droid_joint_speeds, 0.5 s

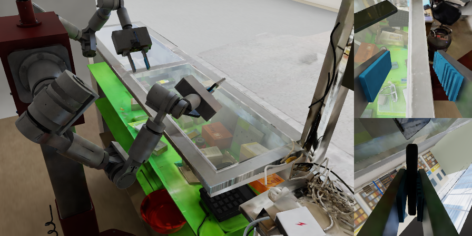R joints 128 -100 87 108 31 -81 15, 503 -184 339, 71 65 -28, -41 70 58, 9. L joints -137 -68 128 -116 -78 86 20, 367 114 339, 0 -74 -67, -100 1 0, 50. Camera -28 -1008 841, 38 76 -53, 90 -44 0

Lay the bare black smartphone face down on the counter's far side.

[0.59, 0.20, 0.48, -0.89, 0.17, -0.19, 1.08, 1.00, 0.00, 0.00, 0.00, 0.00, 0.00, 0.00, 0.00, 0.33]
